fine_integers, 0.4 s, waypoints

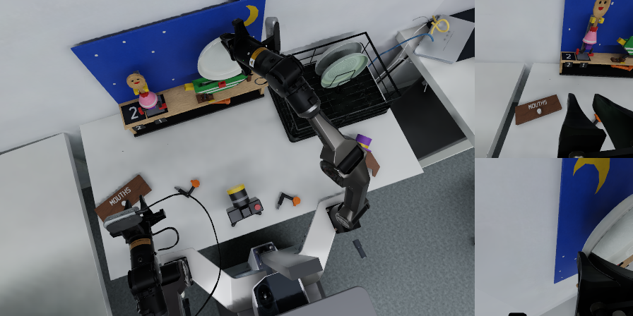R 509 -56 438, 86 35 -38, -39 -5 -92, 4. L 215 307 266, 89 5 -45, 5 -100 -1, 31. Camera 23 72 1080, 26 -8 -96, -32 -95 0
50946,-5616,43843,-16240,12147,-7044,401,21486,30666,26586,-26478,-580,-16244,3123

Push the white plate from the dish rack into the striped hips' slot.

52399,-4173,43173,-15707,12298,-7072,0,21491,30642,26604,-26482,-578,-16255,3153
